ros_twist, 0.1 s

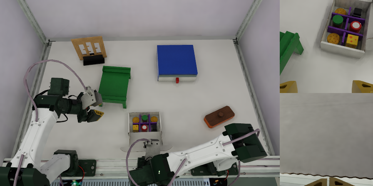R 9 -12 83, 41 20 -89, 1 -98 -21, 0. L 200 175 183, 21 -75 -63, -96 -28 1, 43. Camera -168 6 954, 50 0 -87, -1 -100 -1

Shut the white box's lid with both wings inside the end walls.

right_twist: {linear: {x: 0.000, y: 0.000, z: 0.000}, angular: {x: 0.00, y: 0.00, z: 0.00}}
right_gripper: {position: 0.000}
left_twist: {linear: {x: -0.001, y: 0.000, z: 0.006}, angular: {x: -0.01, y: -0.04, z: -0.01}}
left_gripper: {position: 0.045}
